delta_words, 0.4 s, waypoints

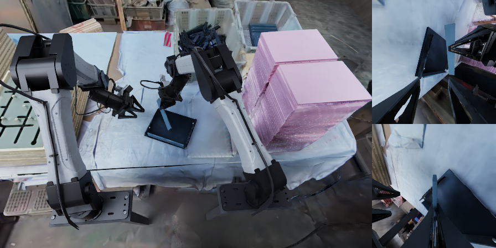R -84 683 490, -49 85 -21, 80 53 29, 5. L -184 658 439, 72 70 2, 70 -71 8, 54. Camera 768, 3 86 51, 100 -4 0

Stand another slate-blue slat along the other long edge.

R right 19 up 4 near 6 tipaway 9 ccw 19 tipright 9 close 5 L left 6 up 16 away 9 tipaway 3 tipleft 1 close 1
